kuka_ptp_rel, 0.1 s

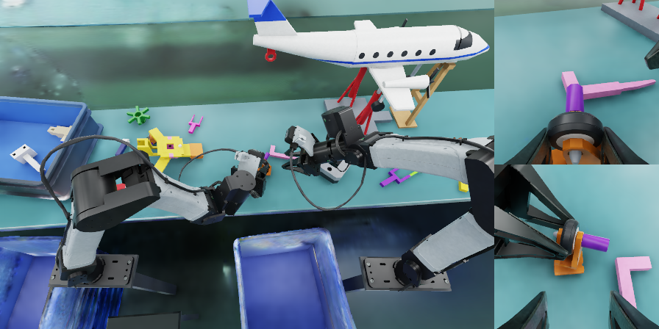R joints 32 97 50 -3 -33 -33, 293 -112 76, 17 75 -64, 97 -22 0, 43. L joints -66 125 57 44 -33 -22, 293 -36 40, 81 -48 -34, -47 -87 14, 35. Camera -85 -3 714, 49 1 -87, 1 -100 -1

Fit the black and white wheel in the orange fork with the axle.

R: GRIP(43.7)
L: PTP_REL {A1 0.01, A2 0.08, A3 -0.08, A4 0.30, A5 0.14, A6 0.10}
L: GRIP(24.3)
